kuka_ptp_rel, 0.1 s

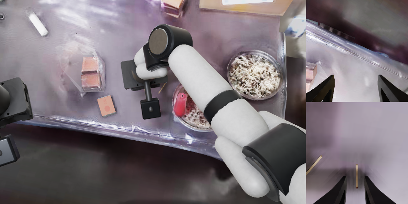R joints -34 -26 -20 -36 -134 -60 -42, 508 110 13, 17 4 -98, -18 98 0, 21. L joints -59 78 -65 -96 -42 -55 -48, 356 351 172, 0 0 -100, -33 94 0, 51. Camera 182 84 739, 35 0 -94, 1 -100 0

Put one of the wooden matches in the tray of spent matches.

R: PTP_REL {A1 0.06, A2 0.01, A3 0.14, A4 -0.16, A5 -0.07, A6 -0.06, A7 -0.03}
R: GRIP(0.0)
L: GRIP(51.1)
